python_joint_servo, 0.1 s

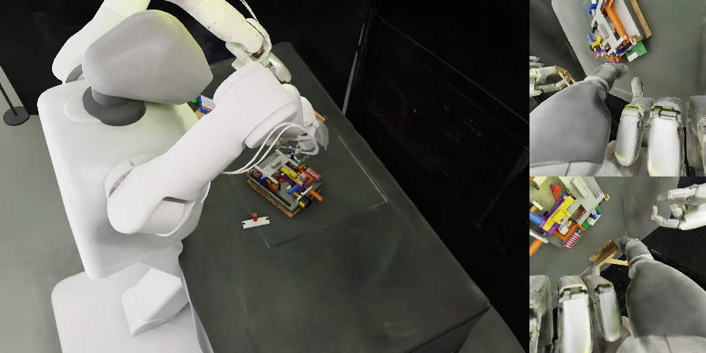R joints 145 -8 -63 108 32 -27 -25, 451 -41 215, -1 54 -84, -52 72 46, 44, tips -53 -69 200, -50 -124 200, -27 -77 97, -8 -80 92, 11 -86 81. L joints 128 -29 -72 88 -17 7 7, 476 157 161, -34 -51 -79, 87 14 -47, 16, tips -45 80 193, -46 104 192, -27 78 98, -5 79 94, 13 85 84. Camera -59 -776 1223, 29 53 -80, 89 -46 1
right.servo_j([2.528, -0.136, -1.105, 1.894, 0.562, -0.464, -0.434])
right.gripper.move(0.044)
right.move_thumb(-0.053, -0.069, 0.200)
right.move_index(-0.050, -0.124, 0.200)
right.move_middle(-0.027, -0.077, 0.097)
right.move_ring(-0.008, -0.080, 0.092)
right.move_little(0.011, -0.086, 0.081)
left.servo_j([2.229, -0.513, -1.255, 1.529, -0.301, 0.123, 0.119])
left.gripper.move(0.016)
left.move_thumb(-0.045, 0.080, 0.193)
left.move_index(-0.046, 0.104, 0.192)
left.move_middle(-0.027, 0.078, 0.098)
left.move_ring(-0.005, 0.079, 0.094)
left.move_little(0.013, 0.085, 0.084)

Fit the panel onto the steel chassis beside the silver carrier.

right.gripper.move(0.000)
right.move_index(-0.051, -0.124, 0.200)
right.move_ring(-0.008, -0.079, 0.092)
left.servo_j([2.249, -0.524, -1.225, 1.574, -0.137, 0.112, -0.010])
left.gripper.move(0.018)
left.move_thumb(-0.045, 0.081, 0.193)
left.move_index(-0.045, 0.104, 0.192)
